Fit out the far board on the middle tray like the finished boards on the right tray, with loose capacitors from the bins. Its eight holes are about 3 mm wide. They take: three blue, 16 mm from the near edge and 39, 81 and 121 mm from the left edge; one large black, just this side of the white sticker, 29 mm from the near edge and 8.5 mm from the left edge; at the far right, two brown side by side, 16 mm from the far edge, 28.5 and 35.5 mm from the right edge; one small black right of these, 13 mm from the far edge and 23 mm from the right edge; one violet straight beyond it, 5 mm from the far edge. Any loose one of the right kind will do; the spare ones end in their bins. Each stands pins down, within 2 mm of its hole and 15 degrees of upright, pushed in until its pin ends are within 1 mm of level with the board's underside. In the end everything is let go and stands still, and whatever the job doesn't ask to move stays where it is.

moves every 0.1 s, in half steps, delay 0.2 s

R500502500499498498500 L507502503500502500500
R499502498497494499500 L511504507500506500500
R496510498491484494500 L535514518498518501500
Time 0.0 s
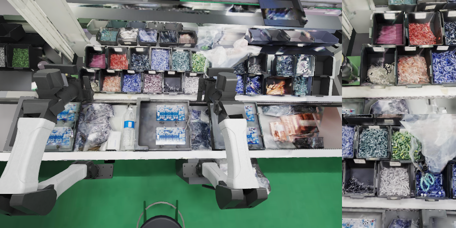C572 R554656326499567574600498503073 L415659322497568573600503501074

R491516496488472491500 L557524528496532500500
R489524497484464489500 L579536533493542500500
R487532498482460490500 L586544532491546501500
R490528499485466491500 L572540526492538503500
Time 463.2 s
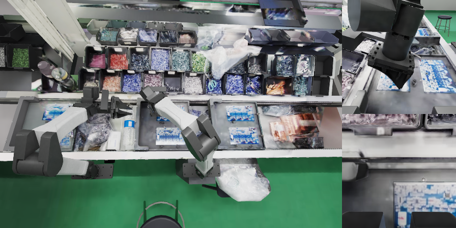C572 R496707314500595530600499501004 L462689312597523508508500400024

R476446491
R469454510510500508496
R464464522513500513496
R471472525512500511496
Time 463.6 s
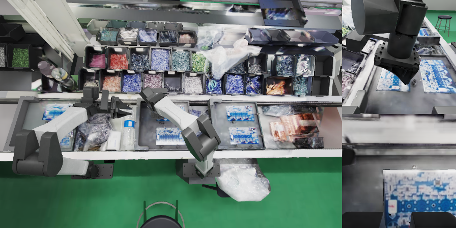C572 R499706310506597524600493501004 L462689312597523508508500400024

R475476525512500511496
R479478520511500510496
R483480518510500508496
R487482513506500506496
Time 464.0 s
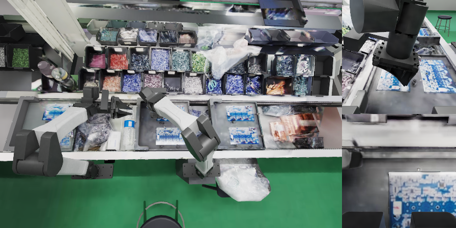C572 R498706311504597526600495502004 L462689312597523508508500400024

R490482514506500506496
R489482516506500506496
R491482515506500506496
R492482517506500506496
R492484517506500506496
R491484515506500506496
R490484514506500506496
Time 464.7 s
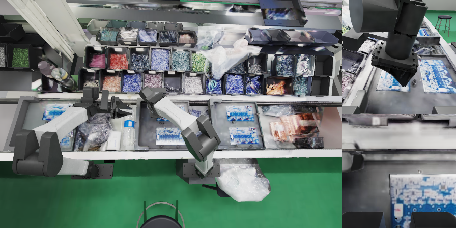C572 R498706311503596526600496501004 L462689312597523508508500400024

R490484514506500506496
R490482514506498506496
R491482512506500506496
R492484510505500504496
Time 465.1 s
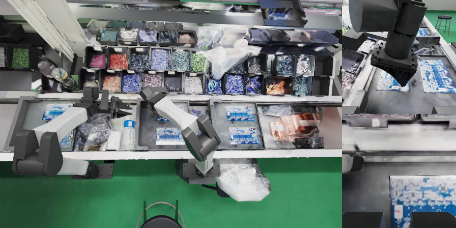C572 R498706312503596527600496501004 L462689312597523508508500400024

R492484510505500504496
R491484508505500504496
R491484508
R491484508
R493486507
R496488505
R497492502
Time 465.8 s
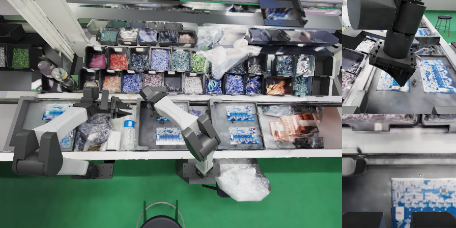C572 R497705313502596528600497501004 L462689312597523508508500400024

R498496501
hold
hold
hold
